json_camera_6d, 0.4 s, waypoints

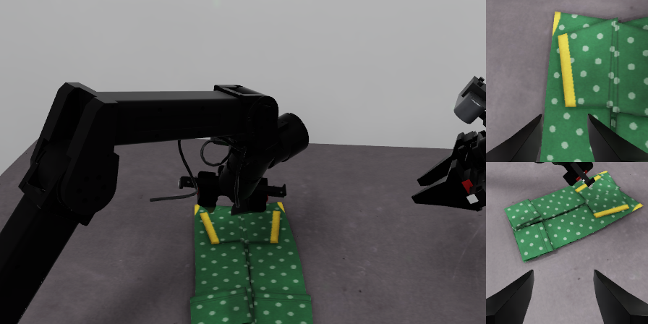R 240 35 672, -72 40 57, 42 -40 81, 50. L -35 81 864, -28 52 80, 96 12 26, 37. Camera 564, 0 -89 -46
{"right": {"position": [0.240, 0.035, 0.672], "rotation": [-0.557, -0.822, -0.116, 0.420, -0.400, 0.815], "gripper": 0.050}, "left": {"position": [-0.035, 0.081, 0.864], "rotation": [-0.039, -0.844, 0.535, 0.959, 0.120, 0.258], "gripper": 0.037}}

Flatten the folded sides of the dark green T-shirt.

{"right": {"position": [0.240, 0.035, 0.672], "rotation": [-0.557, -0.822, -0.116, 0.420, -0.399, 0.815], "gripper": 0.051}, "left": {"position": [-0.060, 0.089, 0.923], "rotation": [-0.267, -0.760, 0.593, 0.955, -0.125, 0.270], "gripper": 0.031}}
